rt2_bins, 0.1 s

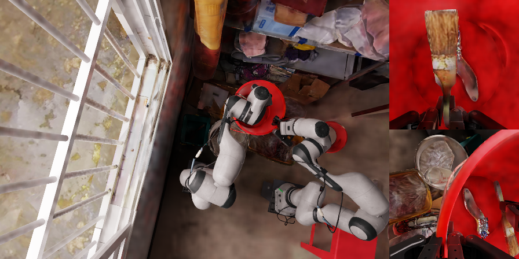R 393 -13 836, 12 30 -94, 42 85 33, 5. L 452 137 780, -2 -5 -100, -39 -92 6, 13. Camera 138 382 2176, 9 3 -100, 22 -98 -1

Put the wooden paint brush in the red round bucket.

0 128 128 128 128 128 128 255 128 128 123 128 128 128 255
